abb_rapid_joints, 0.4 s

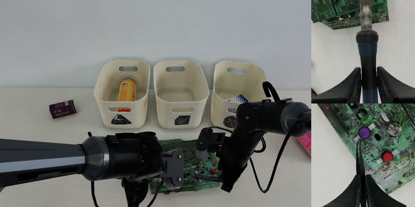R joints 24 100 -57 11 50 -51, 269 -155 83, -3 13 -99, 91 -40 -8, 6. L joints -58 101 -61 29 54 23, 250 75 117, 36 19 -91, -93 5 -36, 18. Camera -45 17 624, 74 1 -67, 0 -100 0
T_ROB_R: MoveAbsJ [23.6,100.3,-56.6,10.9,50.0,-51.1], vmax, fine, tool0;
T_ROB_R: g_MoveTo 6.0;
T_ROB_L: MoveAbsJ [-57.8,101.2,-60.7,28.7,54.3,22.7], vmax, fine, tool0;
T_ROB_L: g_MoveTo 18.5;

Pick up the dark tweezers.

T_ROB_R: g_MoveTo 0.0;
T_ROB_L: MoveAbsJ [-52.6,99.4,-61.8,27.2,53.8,26.3], vmax, fine, tool0;
T_ROB_L: g_MoveTo 0.0;
